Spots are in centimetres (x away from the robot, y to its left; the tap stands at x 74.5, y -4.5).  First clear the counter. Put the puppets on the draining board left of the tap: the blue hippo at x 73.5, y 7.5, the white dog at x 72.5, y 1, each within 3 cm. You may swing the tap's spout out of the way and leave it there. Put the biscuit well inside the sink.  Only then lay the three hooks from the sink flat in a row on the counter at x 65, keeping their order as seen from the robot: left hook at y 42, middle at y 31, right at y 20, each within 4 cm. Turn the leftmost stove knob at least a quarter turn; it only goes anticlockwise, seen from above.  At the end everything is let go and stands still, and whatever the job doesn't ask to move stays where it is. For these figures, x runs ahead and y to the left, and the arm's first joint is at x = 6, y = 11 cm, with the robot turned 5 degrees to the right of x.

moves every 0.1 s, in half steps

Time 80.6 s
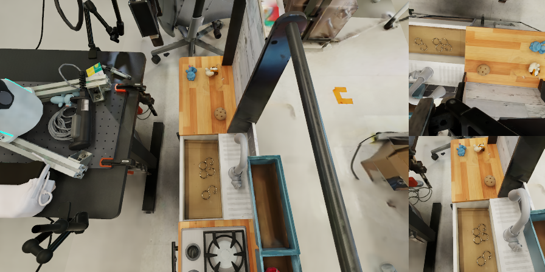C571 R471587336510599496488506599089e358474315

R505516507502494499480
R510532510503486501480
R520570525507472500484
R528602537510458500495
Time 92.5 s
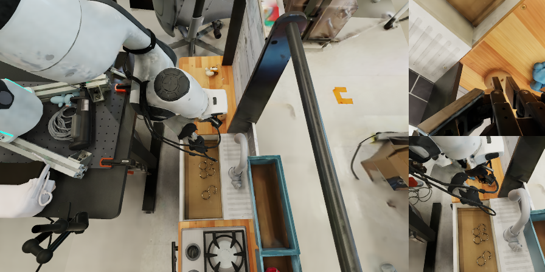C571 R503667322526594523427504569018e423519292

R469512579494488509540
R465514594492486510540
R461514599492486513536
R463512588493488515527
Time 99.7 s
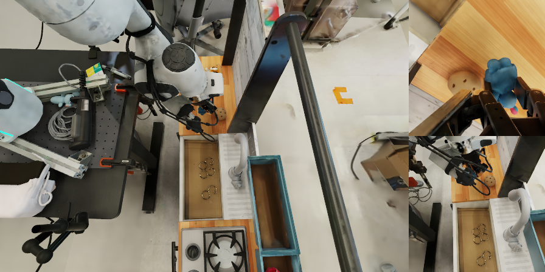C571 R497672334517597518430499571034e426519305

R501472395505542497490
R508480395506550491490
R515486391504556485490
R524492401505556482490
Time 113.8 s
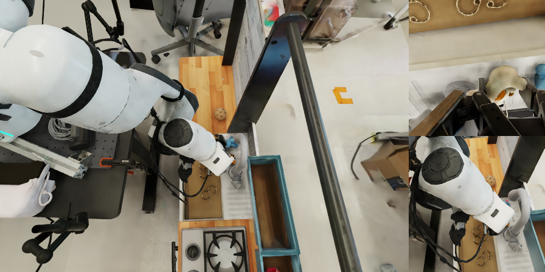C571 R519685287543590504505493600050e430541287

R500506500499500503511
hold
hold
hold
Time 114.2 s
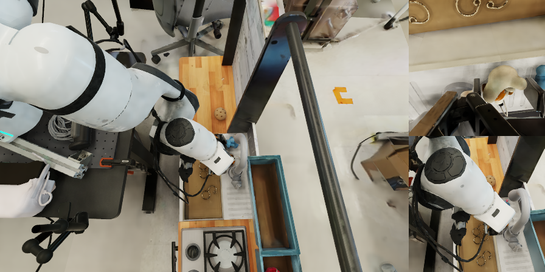C571 R519686287542591504505493600056e430541288

hold
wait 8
R492482498
R484468499
R472444502
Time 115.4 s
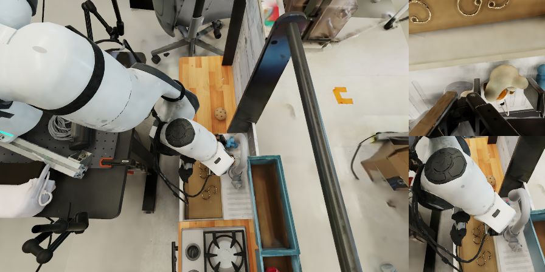C571 R519685287542591504505494600056e430540288

R460422506
R457420522502498506500
R456426538505496514500
R457446571506494523500
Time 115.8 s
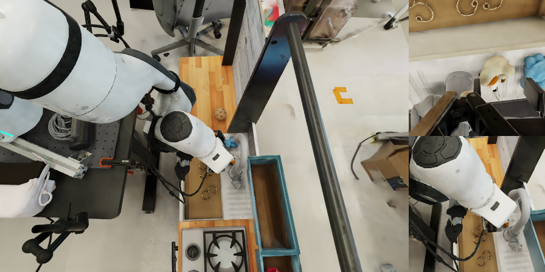C571 R516677289539592505504493600056e428532290

R457460597506492530500
R451468626496494529516
R443472643488498525516
R440472653482500520512
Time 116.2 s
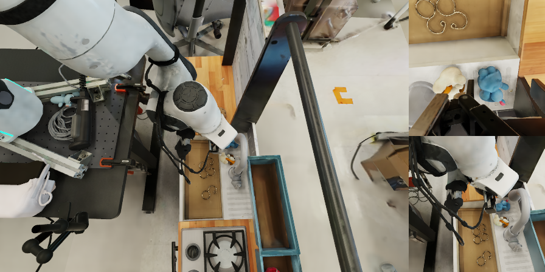C571 R511674307525597506501494600071e428524304

R439472656478500517500
R463472634479500515500
R488474613481502515500
R517480581487504513500
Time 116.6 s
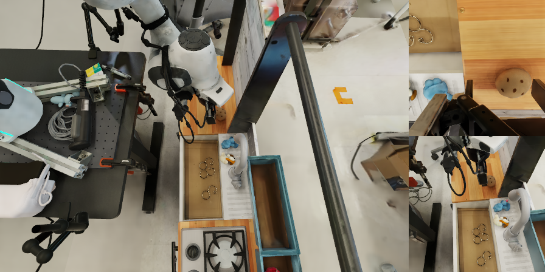C571 R505672330516599495499505600072e425521330

R541488557491504511500
R548496530494504509500
R547508516496504505500
R532514507
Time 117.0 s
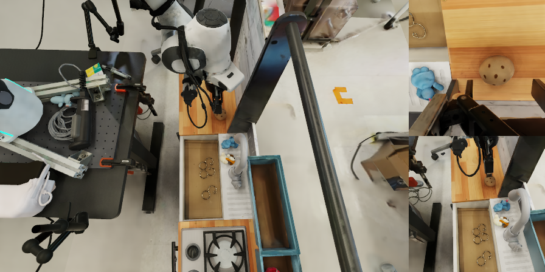C571 R511669336511599492500508600072e423522337

R521518505
R511516505
R505512507
R505508507
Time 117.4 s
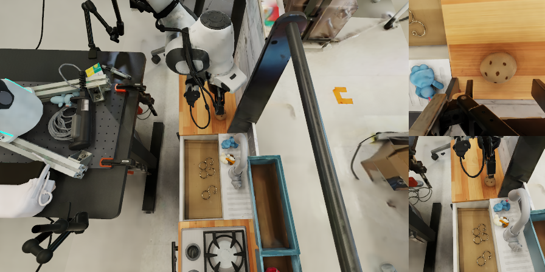C571 R512670335511599491501509600072e424525337

R503506508
R503504508
R502504506
R501502504
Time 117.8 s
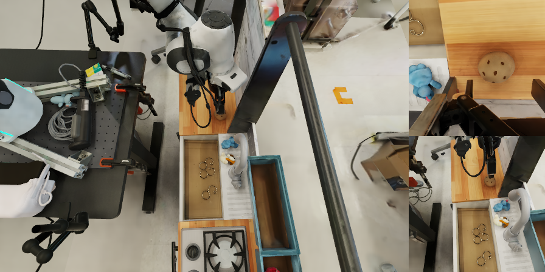C571 R513671336511599491500509600072e424525338

R500502500
hold
hold
hold
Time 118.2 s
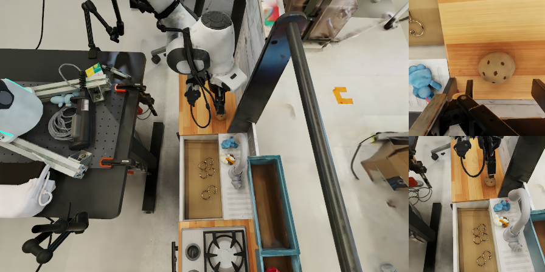C571 R513671336511599491501509600072e425526338

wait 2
R500514500
R500532500
R504554499
R508572497
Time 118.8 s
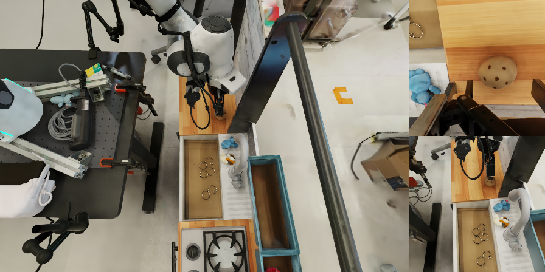C571 R512675336510599491501509600072e425528338

R513572498
R516568499
R519554499
R518542502
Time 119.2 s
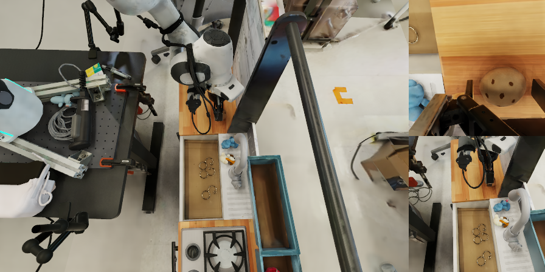C571 R512684335509599489500511599072e428536339

R518526505505500497500
R516514506505500497500
R513506505505500497500
R509504506
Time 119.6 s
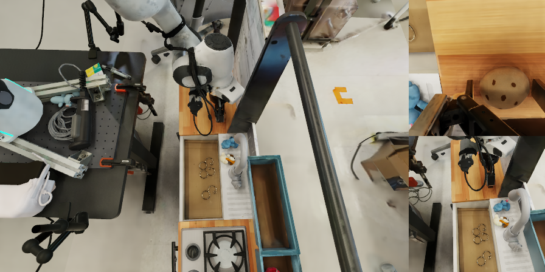C571 R513686335509599490500510599072e429539338

R506504505505500497460
R504504502503500498460
R504504499503500498460
R502504499501498497460
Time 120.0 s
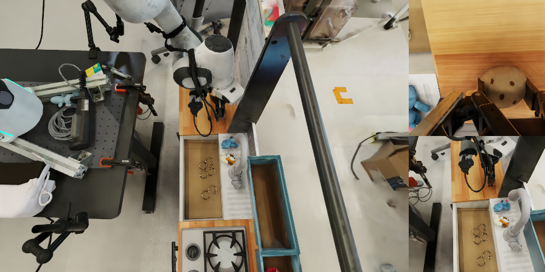C571 R514687335510599492502508600048e429539337

R502502499499498498460
R500502500499498498460
R497486502498498501460
R495472503
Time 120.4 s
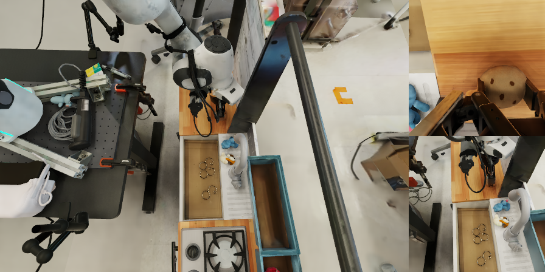C571 R514687335511599492501508600048e429539337

R493452505
R489434505
R483432504
R476436500
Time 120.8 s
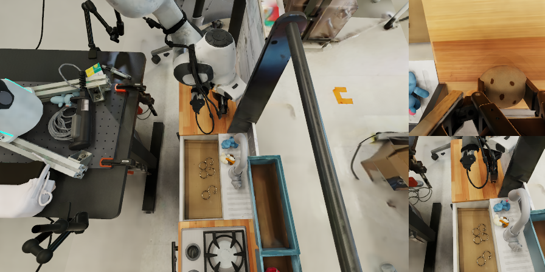C571 R517682337513599493501507600048e428536337

R471454496496500505490
R468468493496500505490
R467476491495500506490
R472480490495500506490
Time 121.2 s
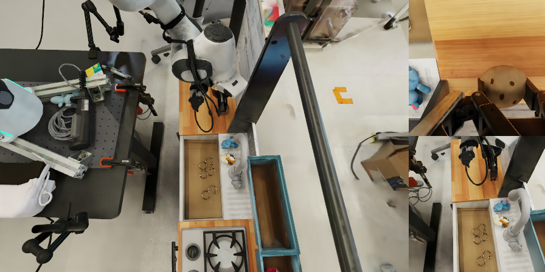C571 R516679337513599493501507600048e428533337

R474480491495500506490
R477480491496500505490
R480482492496500505490
R485484496
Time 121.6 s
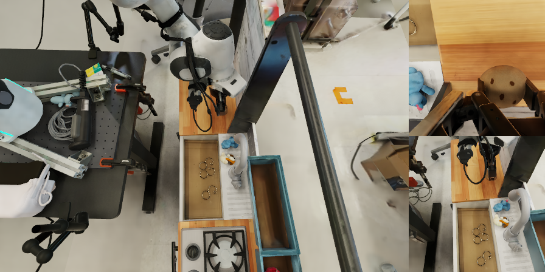C571 R514677336511599492500508600048e427531337

R491490497
R494498499
hold
R503506501
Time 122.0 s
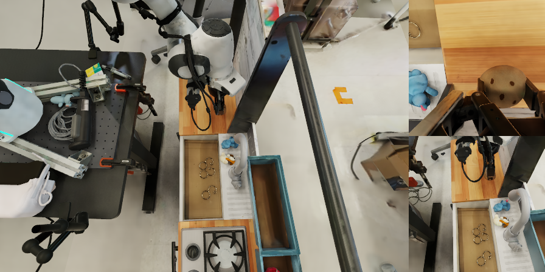C571 R512676336510599491500509600048e426529338

R506504501
R506504501
R506504501
R506504501
R506504501
R506504501
R506504501
R504490502
R499474503
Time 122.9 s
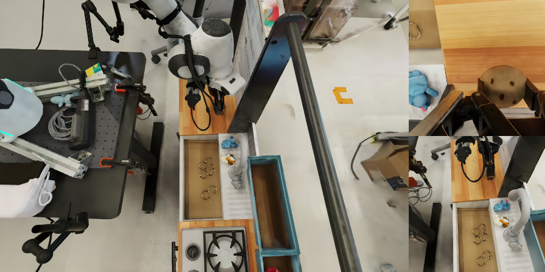C571 R512676336510599491500509600048e426529338

R485470496501492502490
R469468490501486504490
R432476471501470509490
R402484456501456512490
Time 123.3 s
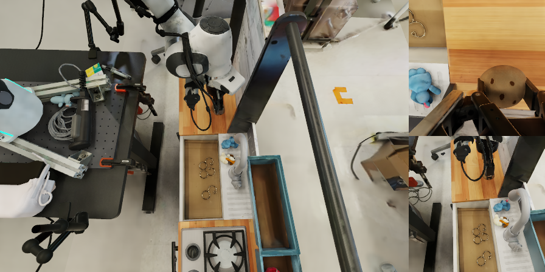C571 R509674334509599490492510599048e425526336

R392490441502450513490
R392494434505450514490
R403496426507448514490
R412496422511444516490
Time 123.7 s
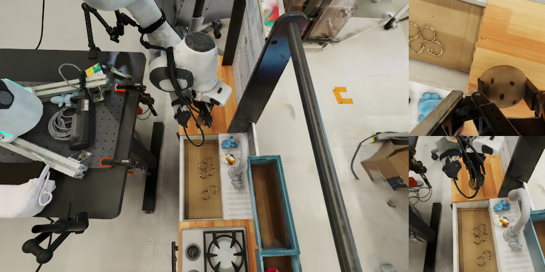C571 R494677323501600491468509594048e425521328

R426502410512440518490
R435506402515436519490
R450512413514440520490
R463516428514446520490
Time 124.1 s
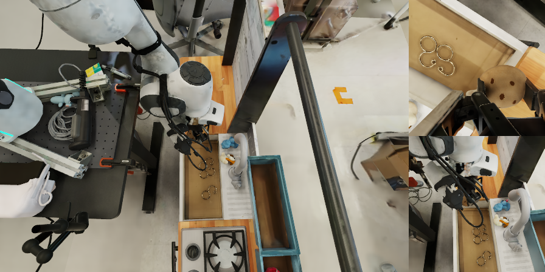C571 R485680307493600495442500581048e427520313

R485526450515450511490
R503538466518454505490
R531562481522454497490
R549582490525454495490
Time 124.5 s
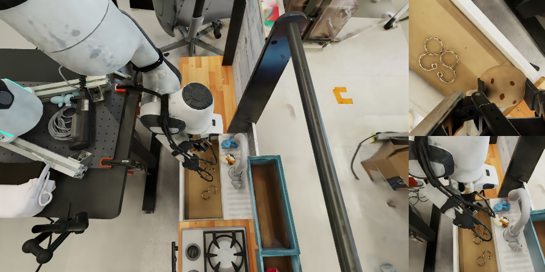C571 R484684300490599500425492565048e428524302

R557590498524458493490
R556592500522464493490
R543594507515476494490
R535594512511486495490
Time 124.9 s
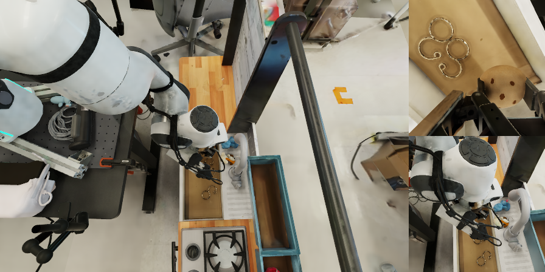C571 R489697299491599507416489553048e431536294

R525582515507492495490
R520570515505494497490
R521554512504494495490
R521542510504496495490
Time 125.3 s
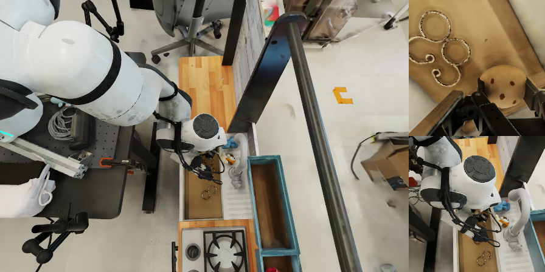C571 R489707300490599508415487551048e432546293

R520528508503496493490
R519516506503496493490
R517508508503496493490
R517504508503496493490
